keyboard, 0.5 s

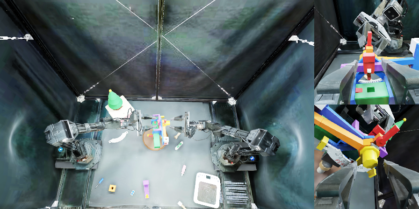R 108 1024 369, -98 15 9, -4 -70 71, 42. L 9 997 366, 100 3 9, 9 0 -100, 37. Camera 1256, 2 90 44, 100 -2 0

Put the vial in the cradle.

R> d15 r1 s1 x1 L> a15 f2 s2
